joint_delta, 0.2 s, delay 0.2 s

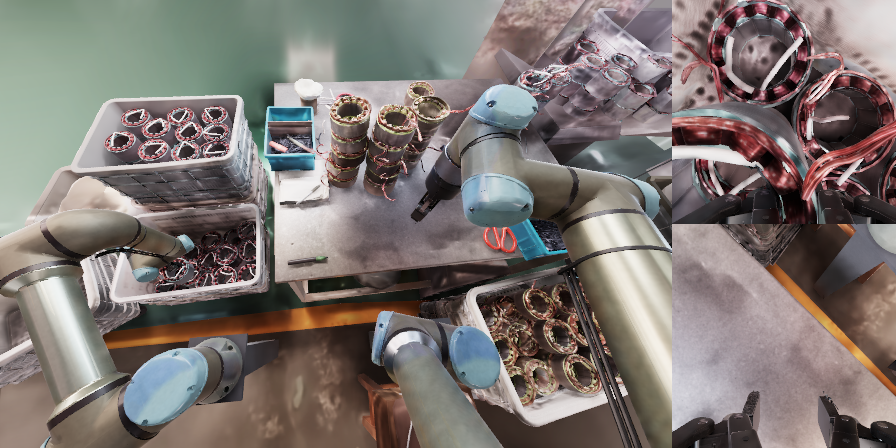R joints 75 -114 122 -99 -90 -60, 341 -266 984, 0 -1 -100, -71 70 -1, 48. L joints 123 -7 84 -167 -90 81, 432 754 316, 0 0 -100, 73 68 0, 23. Camera 73 7 1496, 42 -8 -90, -7 -100 5

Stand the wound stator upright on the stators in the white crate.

R500500500500500500501 L501521481497500500477
